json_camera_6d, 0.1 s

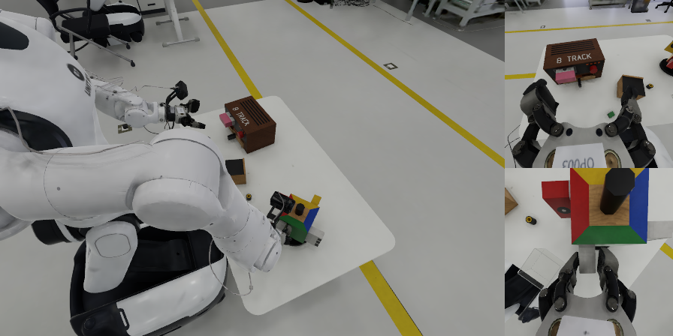R 90 202 798, 33 4 94, 86 40 -32, 35. L -200 -213 991, 91 -4 40, 29 75 -59, 120. Camera 865, 0 -62 -78
{"right": {"position": [0.090, 0.202, 0.798], "rotation": [0.388, -0.917, -0.095, 0.860, 0.397, -0.322], "gripper": 0.035}, "left": {"position": [-0.200, -0.213, 0.991], "rotation": [0.279, -0.661, -0.696, 0.292, 0.749, -0.595], "gripper": 0.120}}

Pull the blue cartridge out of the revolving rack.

{"right": {"position": [0.089, 0.201, 0.798], "rotation": [0.388, -0.916, -0.102, 0.859, 0.400, -0.318], "gripper": 0.012}, "left": {"position": [-0.200, -0.213, 0.991], "rotation": [0.279, -0.662, -0.695, 0.292, 0.749, -0.595], "gripper": 0.120}}
